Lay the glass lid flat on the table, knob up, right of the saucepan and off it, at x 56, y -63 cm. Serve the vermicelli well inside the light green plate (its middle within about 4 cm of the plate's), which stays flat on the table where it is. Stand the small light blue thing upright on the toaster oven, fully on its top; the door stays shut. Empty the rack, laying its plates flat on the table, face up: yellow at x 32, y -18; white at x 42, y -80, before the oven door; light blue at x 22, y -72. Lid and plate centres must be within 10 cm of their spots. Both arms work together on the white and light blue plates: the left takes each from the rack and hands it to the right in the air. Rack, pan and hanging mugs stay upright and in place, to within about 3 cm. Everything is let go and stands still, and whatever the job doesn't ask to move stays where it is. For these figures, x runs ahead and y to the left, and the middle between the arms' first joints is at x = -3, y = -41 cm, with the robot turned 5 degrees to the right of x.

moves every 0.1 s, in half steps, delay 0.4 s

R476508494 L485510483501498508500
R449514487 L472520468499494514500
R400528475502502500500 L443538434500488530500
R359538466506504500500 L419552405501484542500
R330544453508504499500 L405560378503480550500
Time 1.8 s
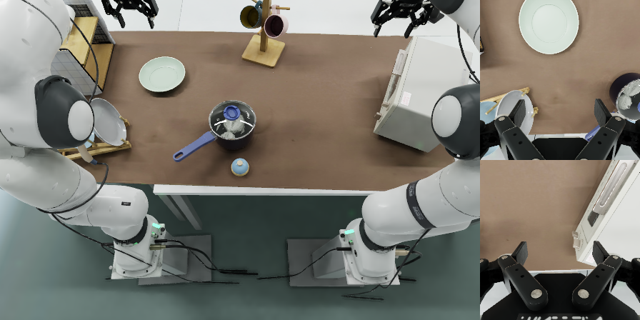C564 R611651425499599488600500492087e608596315 L421648436500600495600499492087e405598321

R320546444510504501500 L398564363506480556500
R321546438510504501500 L392568355508480558460
R325546440510506501500 L388570353508480558460
R328548442510506503500 L386572355508480558460
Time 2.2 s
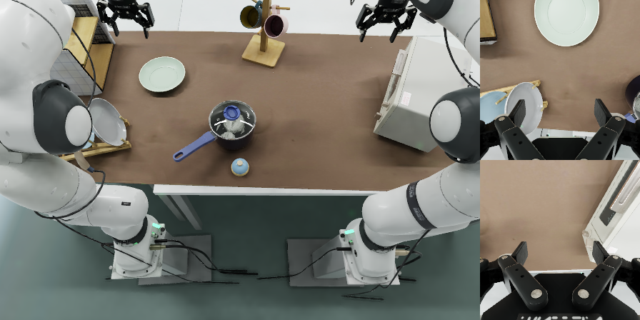C564 R595656423500599487600499492087e606596313 L411655428485598491599515498087e405597315

R328548444510506503500 L384574358508480558475
R328550446508506503500 L387576377507484550491
R328548448508506503500 L393578397509488541500
R328548450508506503500 L411568430508492528500
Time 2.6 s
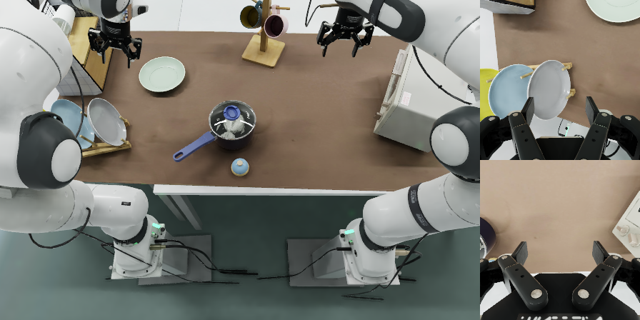C564 R568663415501600491600498492087e603595308 L397665409459590487591542508052e405597300

R325550456506506504500 L429554455507496518500
R323552460506506504500 L454530477507500512500
R321554462504506502500 L471510490509502507500
R319552468506504502500 L480496495509502507500
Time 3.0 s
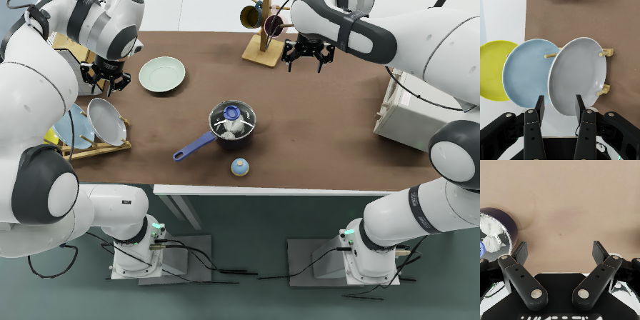C564 R542670407501600495600498491087e599595307 L383677394443580483579560514043e406598289

R320548474506504500500 L484490495508502505500
R332558481506504500500 L484490495508500505500
R347568486506504500500 L484490495508500505500
R396572499 L486492495506500506500
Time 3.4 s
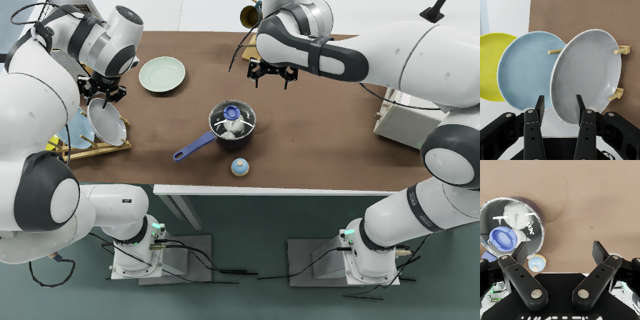C564 R516678398500600496599499489087e594597312 L379682392441579483578561515043e406598287

R436570508 L490496495
R469544516 L496498496
R485518517
R491500515
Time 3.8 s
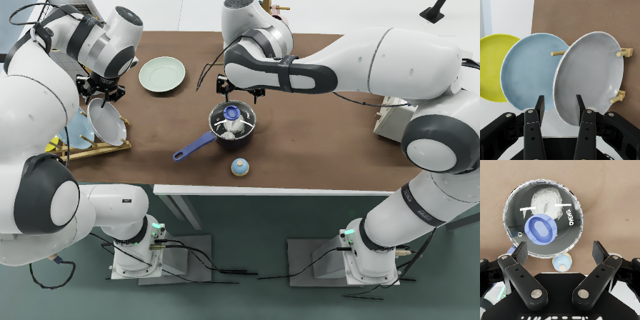C564 R494688393501600499599499488087e588600320 L377681391439578485576562516043e406599285

R491492513506502502500
R493490513506502502500
R493494509
R496496504
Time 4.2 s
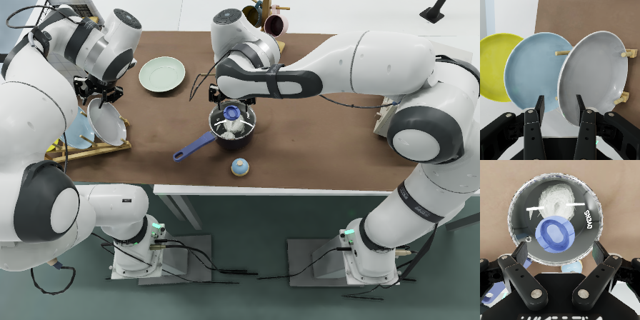C564 R491695393501600497599499488087e585602324 L377681391439578486576563517043e406599283

hold
hold
hold
hold
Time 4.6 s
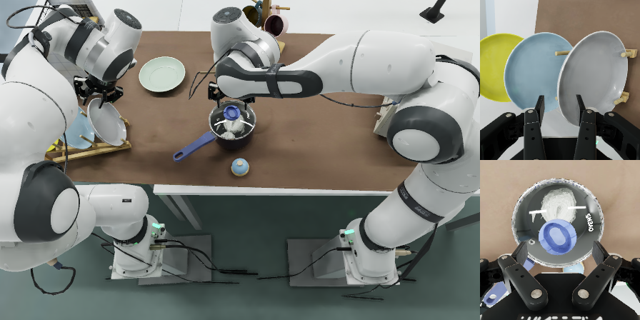C564 R491694395500600500599500487087e585602324 L377681391438578486576563517043e406599283

hold
hold
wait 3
L500496502
hold
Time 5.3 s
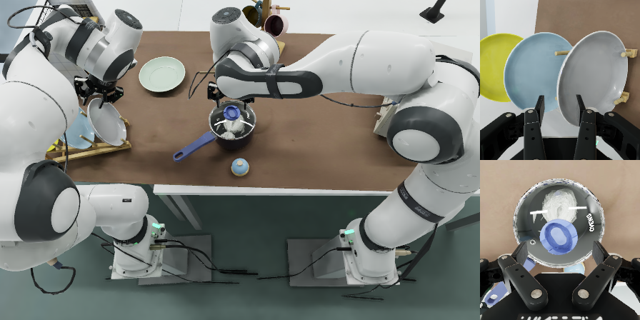C564 R490694395500600500599500487087e585602324 L377681391438578486576563517043e406599284

hold
hold
hold
hold
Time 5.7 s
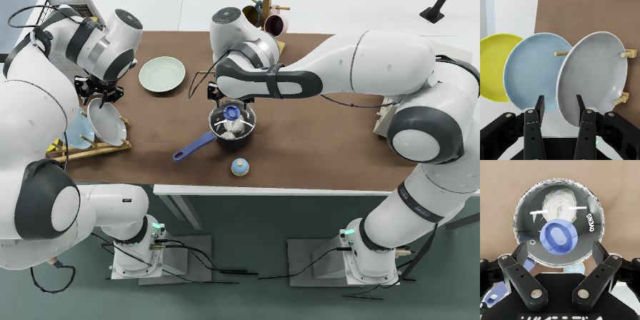C564 R490694395500600500599500487087e585602324 L377681391438578486576563517043e406599284

R500516500 L490512495
R500532500 L479524491
R500548500 L469538490
R500560500 L465548488
R500558500 L467550488
R500552500 L471546488
R500534500 L483534491
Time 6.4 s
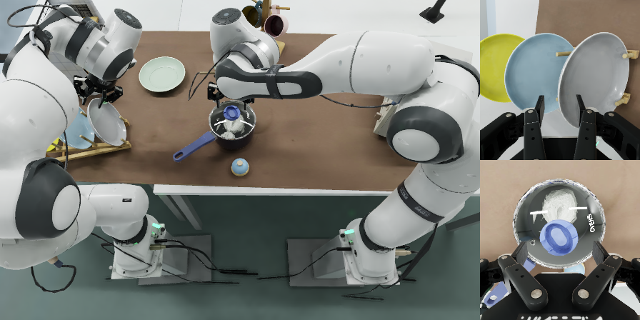C564 R490696395500600500599500488087e585602325 L375682391438577485575564517043e407599285

R502520500 L492522495
R502508498 L496514496
R502504498 L498510496
R502504498 L498510496
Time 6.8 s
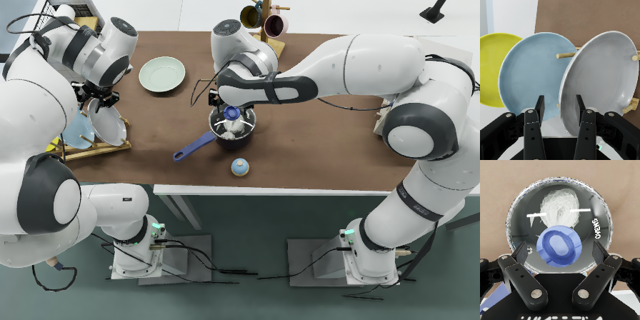C564 R490703395500600500599500488087e584603327 L371687390438577484575564516043e407599285

R502504498 L498510496
R502506500500502500460 L498512494502502498460
R502506500500500500460 L498510494502502498460
R502506500500500500460 L498504494502502498460
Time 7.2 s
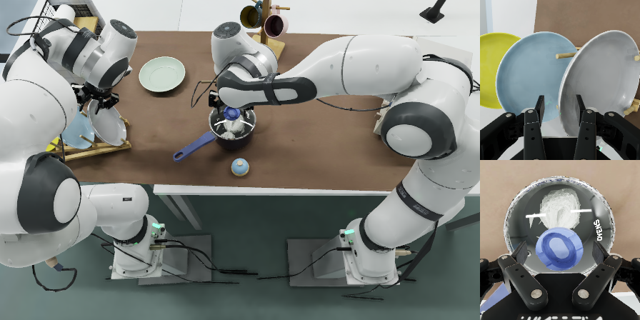C564 R490704395500600500599500488087e583604327 L370688390438577485575564516043e406599285

R502504500500500500460 L500500496502502500475
R502476498500500500460 L504500496502502498492
R502450500500500500460 L506502496502502498493
R502430500500500500460 L502476496502502498493
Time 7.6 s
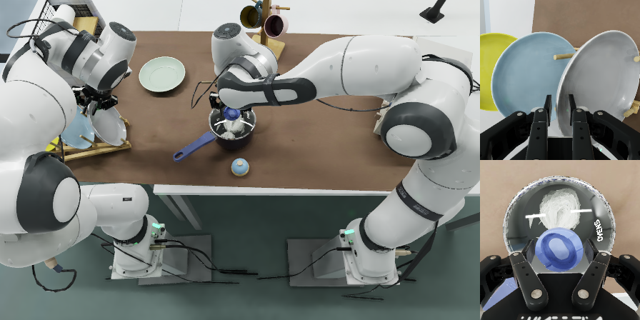C564 R490704395500600500599500487060e583604327 L369690390438577485575564516008e406599285

R502412500 L498452494502502498493
R502420498 L491420493
R502438496 L487392493
R501458492 L487388491
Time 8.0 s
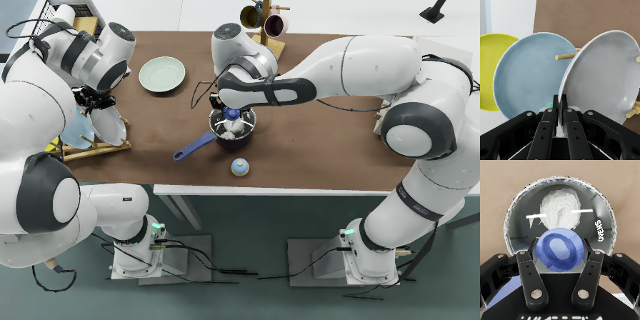C564 R490703395500600500599500487060e584603327 L369689390438577485575564516007e406599285

R499470492 L491396491
R499474492 L497430492
R499474492 L501458492
R497474492 L506478494494500496493
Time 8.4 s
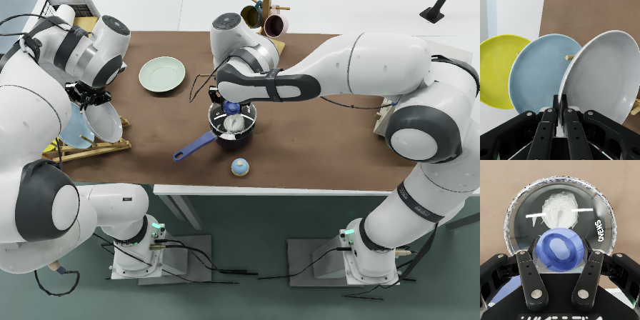C564 R490697396500600502599500487060e584602325 L367680390438577487575563518007e406600281

R497480492 L506486494494500496493
R498486494 L506486494494500496493
R500496496 L506486494494500496493
L506488496
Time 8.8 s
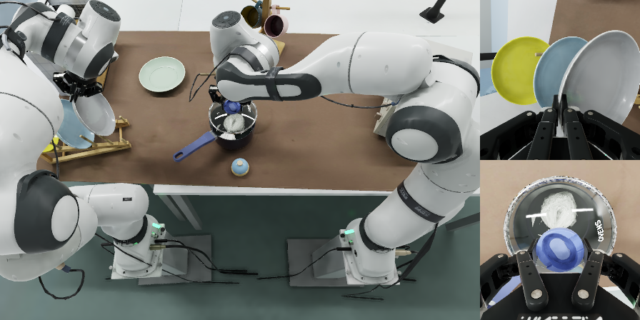C564 R491695395501600501599499486060e585602325 L366673389438577488575563518007e406601278

R500504500 L508492499
R500504500 L508498499
R500504500 L508502499
R500504500 L506504502
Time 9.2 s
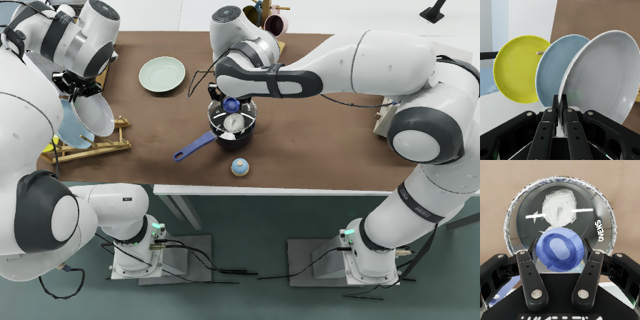C564 R490693395500600500599500486060e585602324 L366671389437577487575564517007e406601278

R500504500 L504504502
R500504500 L502504502
R500504500
R500504500
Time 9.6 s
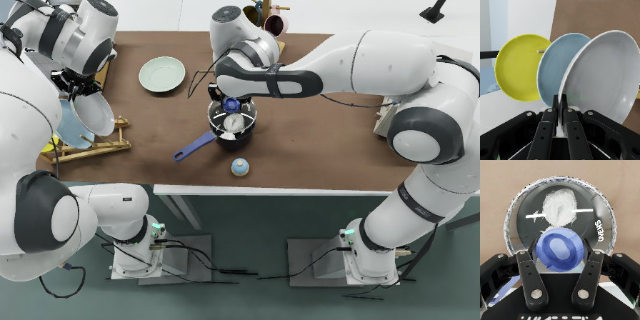C564 R490693395500600500599500487060e585602324 L367670388439578486576563516007e406601278

R500504500
R500504500
hold
hold
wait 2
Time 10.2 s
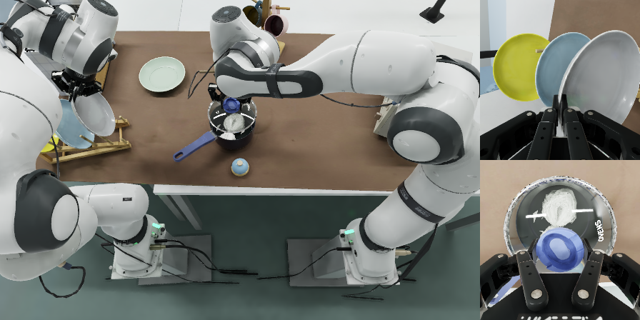C564 R490693394500600500599500487060e585602324 L367671388439578486576563516007e406601279

R521500521 L524502500504500494493
R543500537 L548506499505500486493
R581502571 L592514498508500471493
R615502592 L624516494512498463493
R638504611 L650518490513498455493
R650506616 L659516485515498453493
R650512614 L663516483517496449493
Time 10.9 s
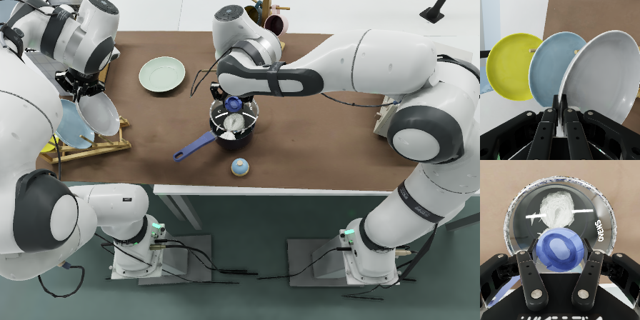C564 R494694398500600499599500488060e586602325 L373673389445582487581557516007e405601278

R648518608 L663518483519496449493
R642528607 L661520487521496448493
R638536607 L659526487520496446493
R632548609 L659530485520494446493
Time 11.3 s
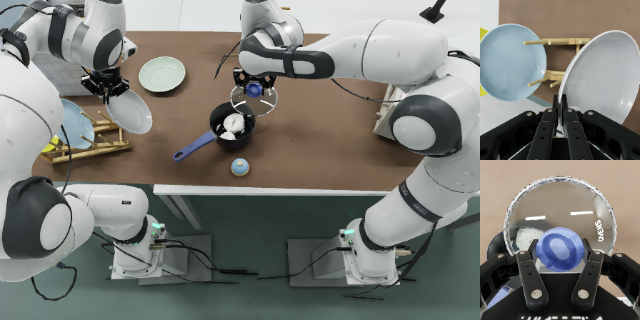C564 R516696417500600498599499487060e590602328 L398676389467594490592534518007e403601277

R630558613 L659534483520494446493
R611578603 L657532481520494446493
R593592596 L657532481520494446493
R553594569 L655532481518492447493
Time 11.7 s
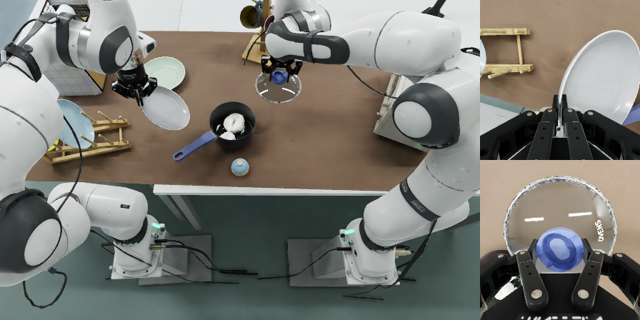C564 R539700433500600499599500487060e595603333 L425678389495600496598506520007e399602274

R521592545 L655532481518492447493
R500572526 L643530482517492449493
R493552517504498496490 L633528485515492453493
R497534514506496494490 L597524489514494463493
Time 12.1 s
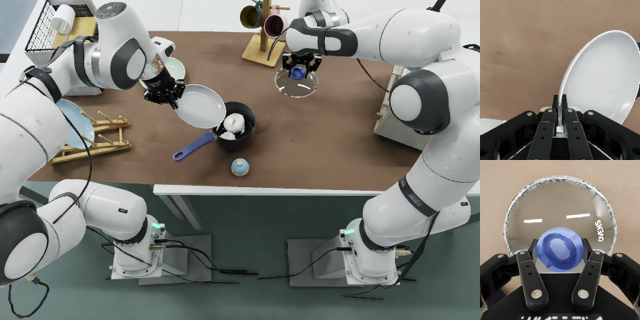C564 R556713445499600498599501486060e598607340 L453682388524597504595476520007e394603273

R499522512506496494490 L570522495510496473493
R501512512506498494490 L532518502507498483493
R503506512506498494490 L508512505505498492493
R503504512506498494490 L495508508506498496493
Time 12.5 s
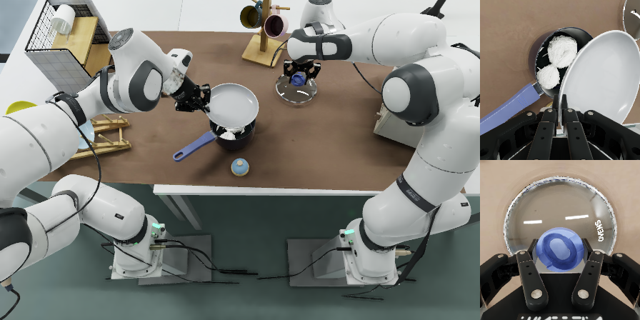C564 R556724447497600497599502486060e598611346 L476685385548587511585451520007e390603275

R503504512506498494490 L490506507504498498493
R503502512506498494528 L490504507
R503500512506498494528 L490504505
R503500510506498494528 L490506505
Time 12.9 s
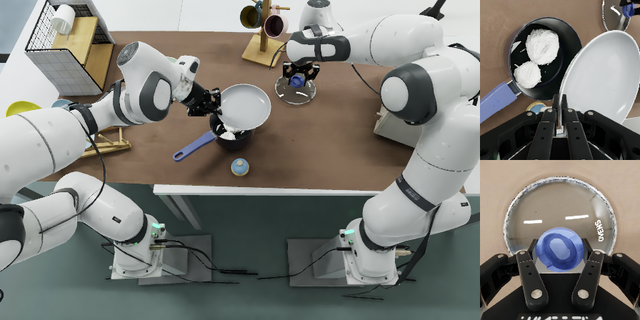C564 R556725447497600497599502486060e597611347 L481687385552584512582446520007e388602278

R502500506504500496521 L490506501
R504502502502502496509 L494502498
R506504500 L498498496
R508504497 L500496496
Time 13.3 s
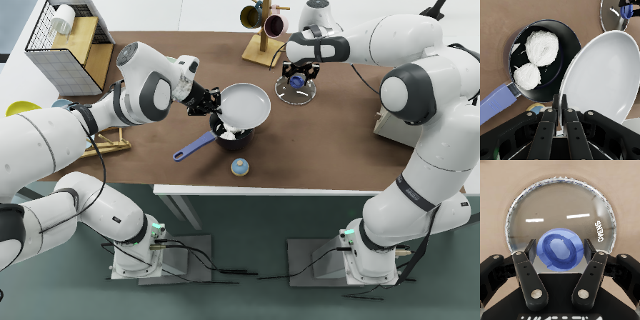C564 R555725448498600499599501488078e597611347 L481687386553584513582446520007e388602278

R506504498 L500494496
R502504498 L500494496
R500504496 L500496498
R500502496 L498496498
